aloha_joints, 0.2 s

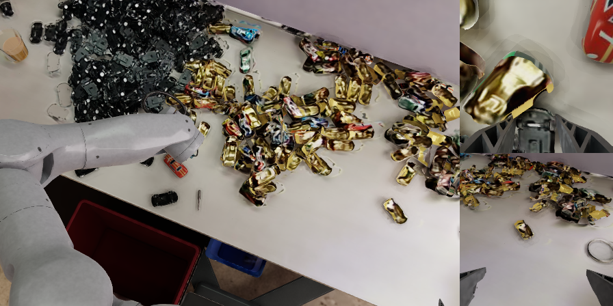R joints 6 49 -34 -119 51 6 35, 252 -397 192, 75 32 -58, 39 -92 -1, 78. L joints 30 -36 9 -94 33 37 -63, 407 330 16, 25 38 -89, -93 35 -12, 30. Camera 94 12 1099, 28 12 -95, 38 -93 0
[0.516, -0.632, 0.152, -1.635, 0.569, 0.654, -1.091, 0.39, 0.105, 0.852, -0.585, -2.078, 0.883, 0.108, 0.604, 1.00]

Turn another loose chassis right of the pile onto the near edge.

[0.488, -0.602, 0.150, -1.694, 0.576, 0.666, -1.130, 0.26, 0.105, 0.852, -0.585, -2.078, 0.883, 0.108, 0.604, 1.00]
